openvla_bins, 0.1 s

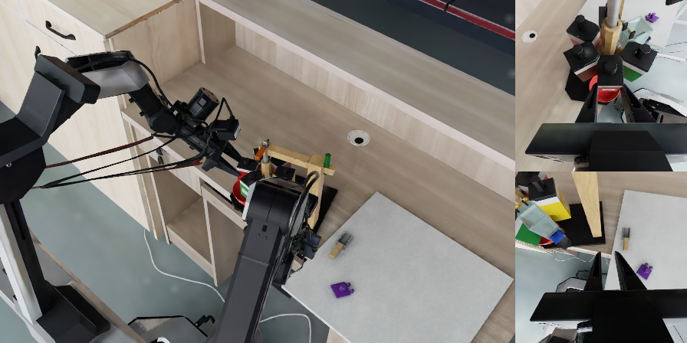R 101 129 1134, 36 -11 92, 87 38 -30, 21. L -44 -10 1261, 76 57 30, -29 72 -63, 34. Camera 1073, 0 -66 -75

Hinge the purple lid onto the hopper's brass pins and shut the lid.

132 136 127 126 136 139 54 128 128 128 128 128 128 0
